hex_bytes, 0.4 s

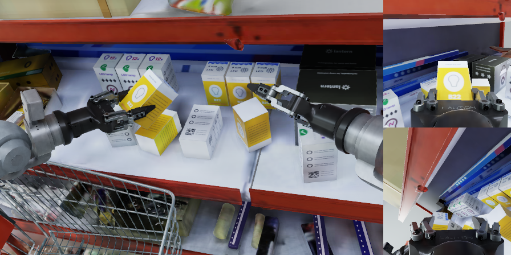R 32 476 569, -63 12 77, 51 81 29, 73. L -200 525 666, 82 22 52, 52 8 -85, 54. Camera 705, -14 68 72, 98 20 0

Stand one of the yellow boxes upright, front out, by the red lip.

8018039448008008004738D88F3A1C68D8E98D9833
